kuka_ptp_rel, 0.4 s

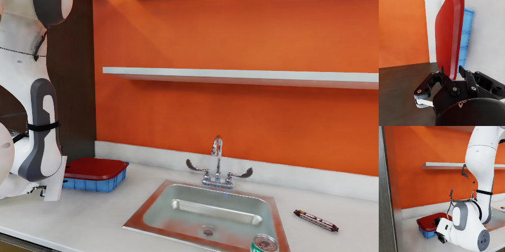R joints 14 24 26 -148 -150 113 73, 477 300 79, 93 20 -32, -31 -7 -95, 52. Camera -88 -352 414, 95 26 -16, 28 -96 5

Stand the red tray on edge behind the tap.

GRIP(0.0)
